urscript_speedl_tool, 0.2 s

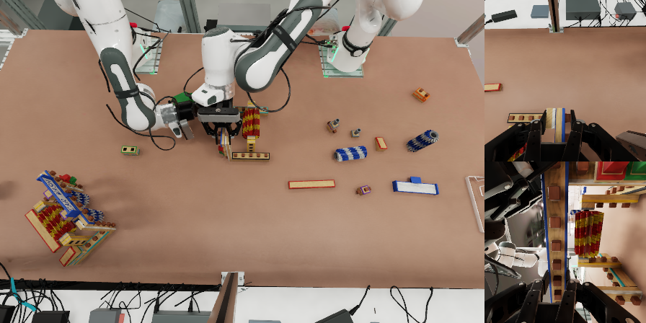R -75 760 490, 97 0 22, 0 100 0, 32. L -66 754 334, 0 87 -50, -100 2 3, 43. Camera 935, 0 95 32, 100 0 0

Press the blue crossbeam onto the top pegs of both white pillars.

speedl(in_tool([0.004, -0.004, 0.003, 0.00, 0.00, 0.00]), a=5) # right
rq_move(254) # right
speedl(in_tool([-0.007, 0.000, 0.002, 0.00, 0.00, 0.00]), a=5) # left
rq_move(40) # left
